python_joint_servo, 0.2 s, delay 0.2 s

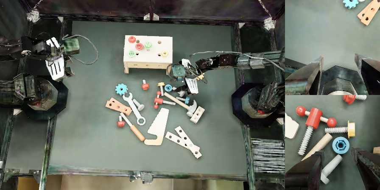R joints -21 -2 48 63 22 -90, 62 -103 55, -13 60 -79, 97 23 2, 41. L joints 16 -51 44 1 74 -3, 59 299 216, 13 -36 -92, -95 -33 -1, 49. Camera -320 25 1050, 32 1 -95, 4 -100 1
right.servo_j([-0.370, -0.034, 0.846, 1.108, 0.380, -1.569])
right.gripper.move(0.041)
left.servo_j([0.284, -0.893, 0.767, 0.023, 1.294, -0.049])
left.gripper.move(0.049)

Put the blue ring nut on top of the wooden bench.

right.servo_j([-0.385, 0.044, 0.837, 1.230, 0.384, -1.702])
